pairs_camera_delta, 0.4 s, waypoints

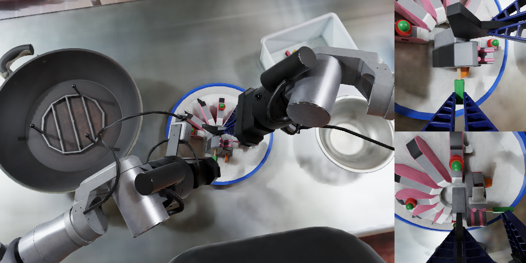R 69 -5 771, -37 25 90, -11 95 -31, 8. L 34 77 785, 49 -14 86, 86 -6 -50, 12. Camera 838, 0 -31 -95

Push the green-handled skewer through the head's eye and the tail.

R: rotation rx=+0.0 ry=+0.1 rz=+0.1 grip=-8 | L: position x=+1 y=-8 z=+3 rotation rx=+0.0 ry=+0.1 rz=-0.1 grip=-12
